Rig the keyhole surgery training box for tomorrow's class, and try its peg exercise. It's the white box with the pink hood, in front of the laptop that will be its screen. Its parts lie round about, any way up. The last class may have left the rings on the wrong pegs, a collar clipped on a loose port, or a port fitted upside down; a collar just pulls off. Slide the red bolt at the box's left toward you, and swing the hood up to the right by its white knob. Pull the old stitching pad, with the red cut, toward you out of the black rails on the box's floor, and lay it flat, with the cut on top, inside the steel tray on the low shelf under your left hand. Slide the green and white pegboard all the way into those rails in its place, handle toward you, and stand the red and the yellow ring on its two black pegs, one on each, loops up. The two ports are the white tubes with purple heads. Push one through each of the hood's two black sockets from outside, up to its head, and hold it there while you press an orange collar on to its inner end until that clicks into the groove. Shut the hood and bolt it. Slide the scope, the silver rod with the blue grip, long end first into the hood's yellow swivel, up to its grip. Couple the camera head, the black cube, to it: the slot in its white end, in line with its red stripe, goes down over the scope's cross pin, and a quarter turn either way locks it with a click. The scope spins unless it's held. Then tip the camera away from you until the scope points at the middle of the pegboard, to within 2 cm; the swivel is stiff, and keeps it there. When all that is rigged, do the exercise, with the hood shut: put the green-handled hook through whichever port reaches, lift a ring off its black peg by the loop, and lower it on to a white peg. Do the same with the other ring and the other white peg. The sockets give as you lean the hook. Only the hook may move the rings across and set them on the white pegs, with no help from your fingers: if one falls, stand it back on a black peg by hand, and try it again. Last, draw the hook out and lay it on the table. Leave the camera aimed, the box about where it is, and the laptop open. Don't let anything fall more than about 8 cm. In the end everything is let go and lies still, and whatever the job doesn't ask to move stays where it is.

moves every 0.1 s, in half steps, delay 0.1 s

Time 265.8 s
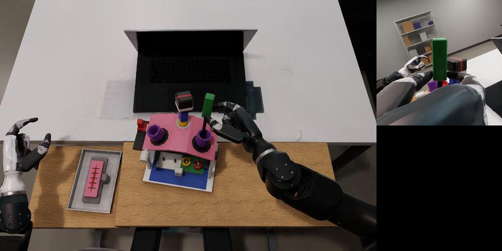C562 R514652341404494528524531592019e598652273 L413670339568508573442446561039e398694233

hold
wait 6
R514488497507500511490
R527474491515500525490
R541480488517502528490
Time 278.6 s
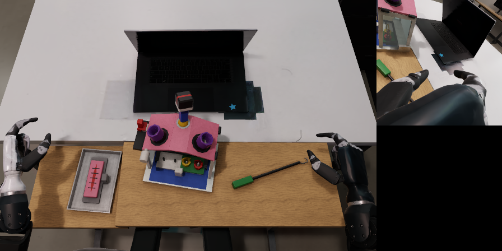C562 R581672331433535566552460575038e600685226 L413670339568508573442446561040e398694233

R546474477519518532500
R548474475519518530500
R548474473521518530500
R536480476516514522500
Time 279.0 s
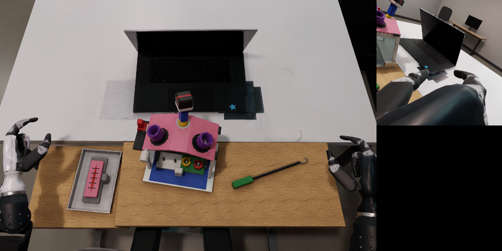C562 R590665327437511577569462562038e594690221 L413670339568508573442446561040e398694233

R522492484510508515500
R513494489507504509500
R511492491507504507500
R511494493505504508500
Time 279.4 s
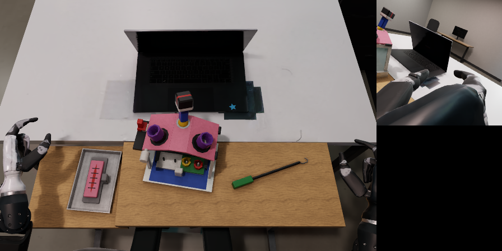C562 R596662324442499581576464554038e591692219 L413670339568508573442446561040e398694233

R509494493505504510500
R509492493507504509500
R507494493505504508500
R504498496
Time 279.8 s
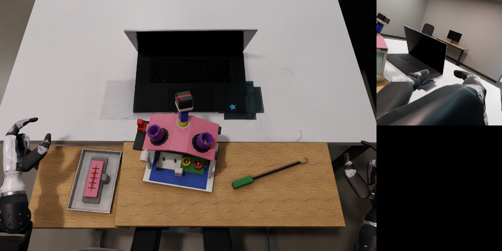C562 R598661323444495583579466551038e589693218 L413670339568508573442446561040e398694233

hold
hold
hold
hold
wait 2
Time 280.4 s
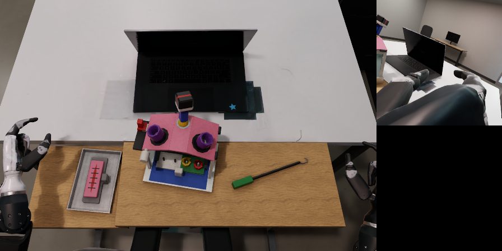C562 R598661322445493583580466550038e589693218 L413670339568508573442446561040e398694233

hold
hold
hold
hold
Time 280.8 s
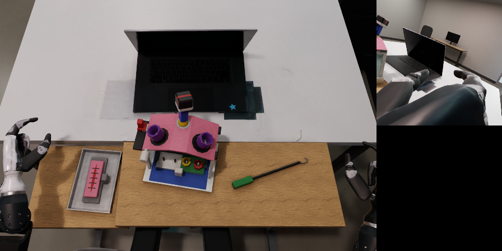C562 R598661322445493583580467550038e589693218 L413670339568508573442446561040e398694233

hold
hold
hold
hold
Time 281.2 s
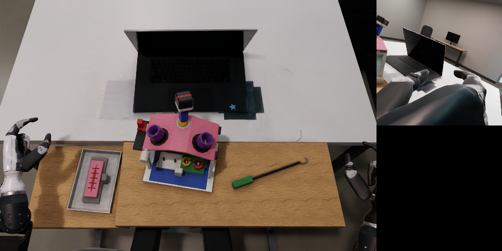C562 R598661322445493583580467550038e589693218 L413670339568508573442446561040e398694233

done
